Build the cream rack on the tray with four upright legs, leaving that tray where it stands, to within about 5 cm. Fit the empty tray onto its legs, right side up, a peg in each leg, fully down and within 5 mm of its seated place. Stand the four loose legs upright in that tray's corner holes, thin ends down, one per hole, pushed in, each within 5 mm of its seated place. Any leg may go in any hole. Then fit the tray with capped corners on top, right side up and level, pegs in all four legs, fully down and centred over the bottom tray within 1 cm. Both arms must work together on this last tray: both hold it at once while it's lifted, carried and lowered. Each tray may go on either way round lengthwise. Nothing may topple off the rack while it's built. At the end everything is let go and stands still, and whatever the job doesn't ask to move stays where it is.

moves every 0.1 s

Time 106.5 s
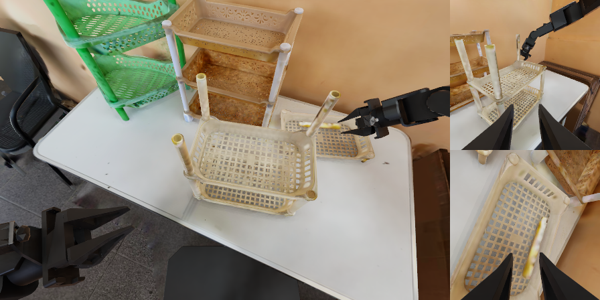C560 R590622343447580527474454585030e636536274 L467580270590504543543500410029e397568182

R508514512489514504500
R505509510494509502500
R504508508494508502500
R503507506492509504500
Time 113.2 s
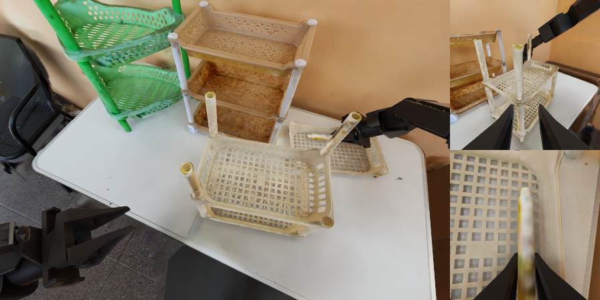C560 R590641351443580521508480598019e617545289 L463576271590504544544500410029e395564181

hold
R501479497502496500490
R500458494505492500490
R500456491510486501490
R499463494513483501490
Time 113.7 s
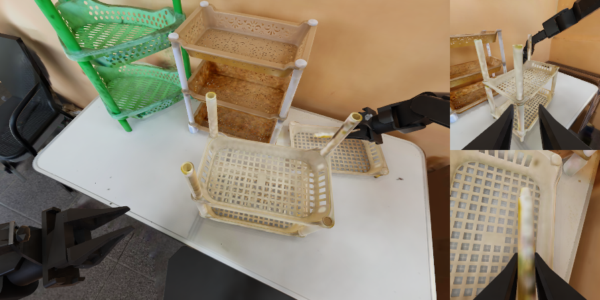C560 R594635341443579521496472596019e625544277 L463580264590504543543500410029e395568175

R493478487511483501490
R490482484511482502490
R492480484512483502490
R497480483511484500490
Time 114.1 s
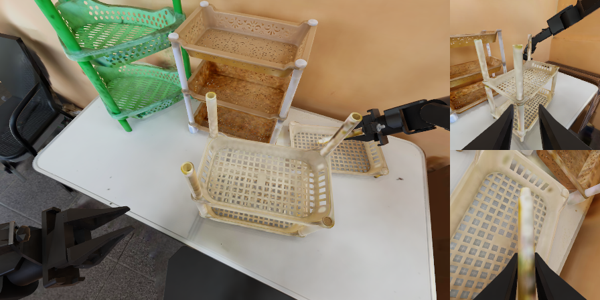C560 R591630335438576519474457586019e630540271 L463580264590504543543500410029e395568175

R493479481511483501490
R490478482511483502490
R490477481511483501490
R491477481511484501490
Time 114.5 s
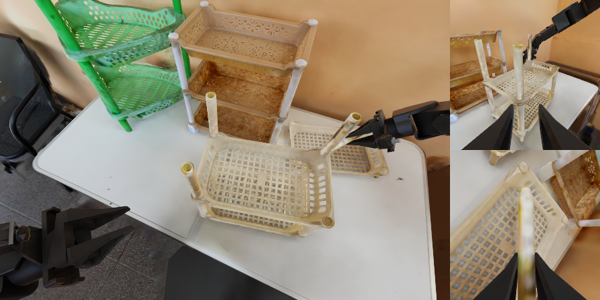C560 R588624327434574515455445570019e635536265 L463580264590504543543500410029e395568175

R489475480511483501490
R488476479512483501490
R487475478512483501490
R487476477511483501490
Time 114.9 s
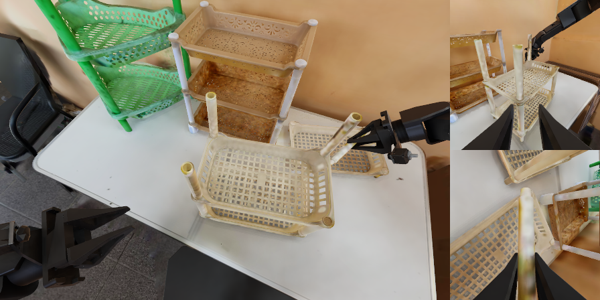C560 R584617319431572511440435547019e638531259 L463580264590504543543500410029e395568175

R486475477511483501490
R486475477511483501490
R486475476511483501490
R485476476511484501490
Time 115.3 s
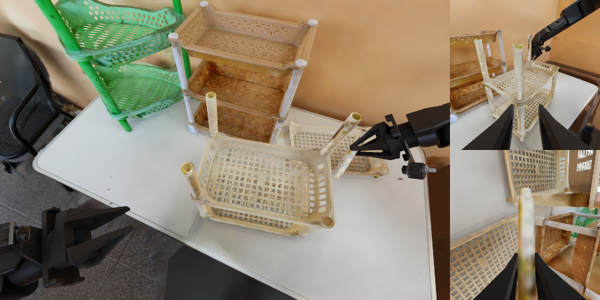C560 R579610310429571505432430521019e641527254 L463580264590504543543500410029e395568175

R484475476511484501490
R484475476511483501490
R484475476511483501490
R484476476511483500490
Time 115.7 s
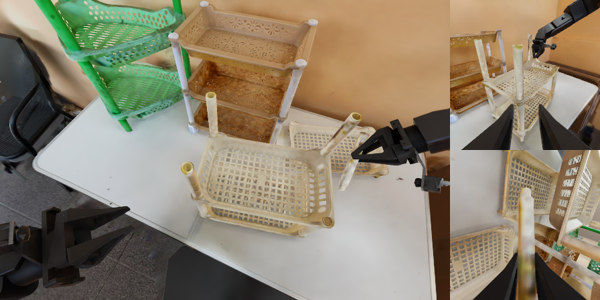C560 R574603301429570499430429494019e643524249 L463580264590504543543500410029e395568175

R484476476511483501490
R484476476511483501490
R485477477511483500490
R483476477512483501490
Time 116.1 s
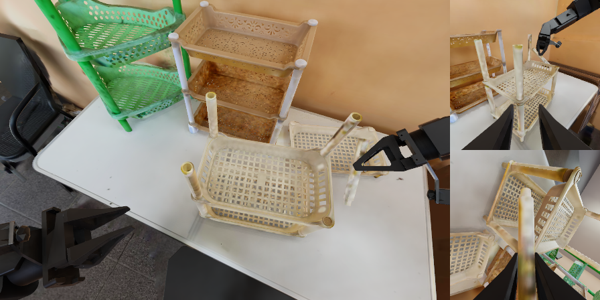C560 R568596292430571493435432467019e644521245 L463580264590504543543500410029e395568175

R483476478512483501490e503496487
R484477478512484500490
R484479478512484501490
R483480477511483501490
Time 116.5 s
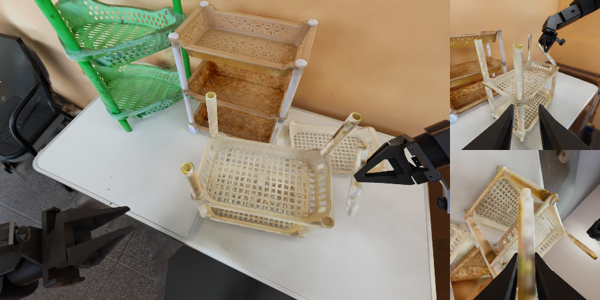C560 R562590285432572489444439444019e645520242 L463580264590504543543500410029e395568175

R484480480511483500490
R484480481512483500490
R485479483513483501490
R485480483513483501490
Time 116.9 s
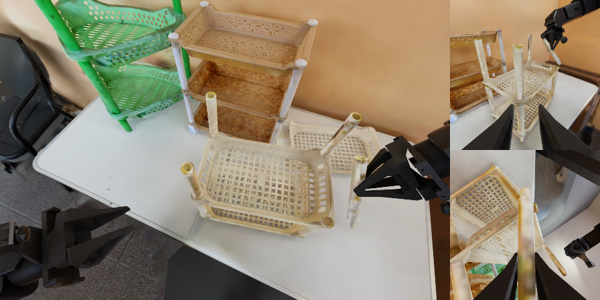C560 R556584276435575484462450422019e645519242 L463580264590504543543500410029e395568175

R485482485513483500490
R484482486513483500490
R484483487513482500490
R484484487513481501490
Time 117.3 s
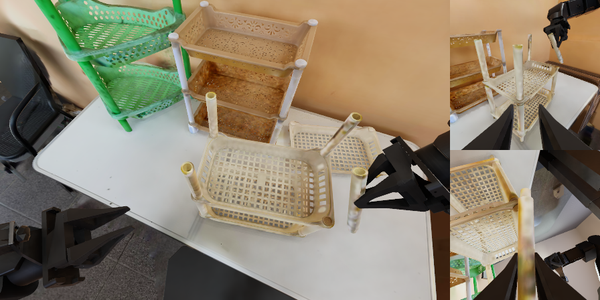C560 R552580271439577482478462410019e645519243 L463580264590504543543500410029e395568175

R485485489513482501490
R486486491513483500490
R487488492513482500490
R488489493513482500490
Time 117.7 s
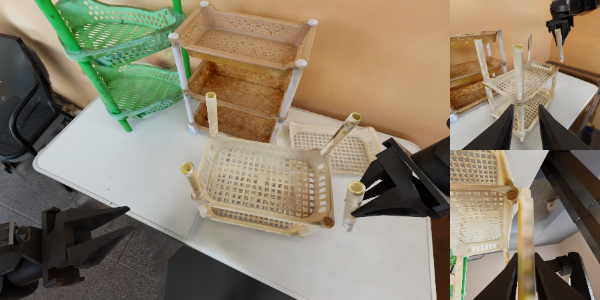C560 R546577266445581480504478402019e643521249 L463580264590504543543500410029e395568175

R489491495513483500490
R489492496513483501490
R492497498510487501490e495510513
R494501500507491500490e496511509
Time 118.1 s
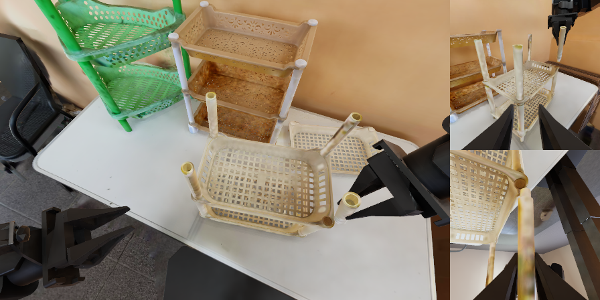C560 R543576265448583481524493403019e641524255 L463580264590504543543500410029e395568175

R496505499505494500490
R496505499504495500490
R497505499504495500490
R497505499504495500490
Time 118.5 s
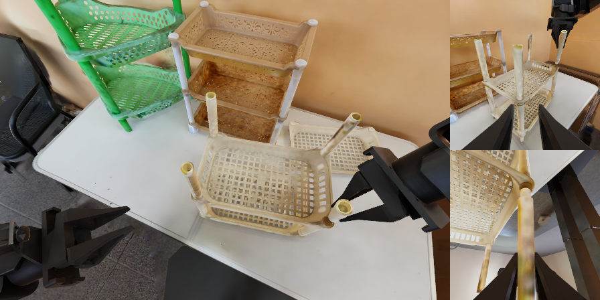C560 R542578265450585482531498405019e640527257 L463580264590504543543500410029e395568175

R497503498502496500490
hold
hold
hold
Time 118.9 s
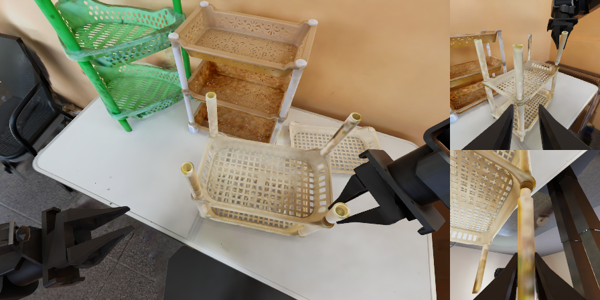C560 R541579265450585482533499406019e639528259 L463580264590504543543500410029e395568175

hold
R502503500502501499490
R503505499504502497490
R502505497502501498490
R501504496
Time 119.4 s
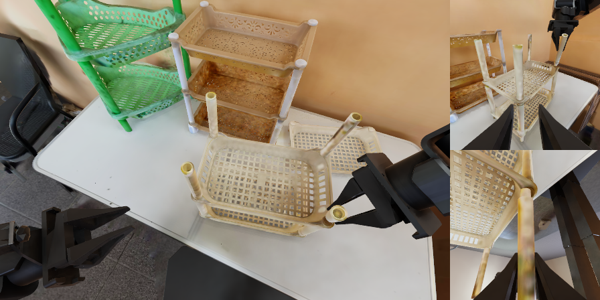C560 R542581265452587485532502405019e639528258 L463580264590504543543500410029e395568175

R501505498
R501505499
R501503500
R501503499
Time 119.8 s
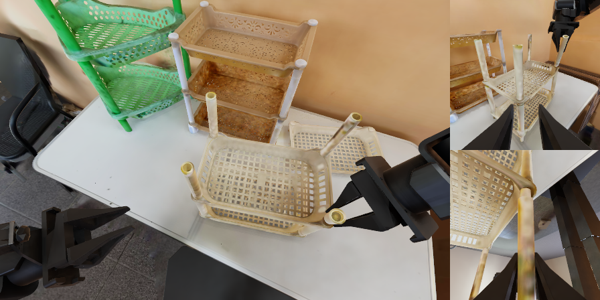C560 R542582264452586485533502406019e639529258 L463580264590504543543500410029e395568175

hold
R502501500
R502501500
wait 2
R501501499
R501502498
R502502497
R502503497
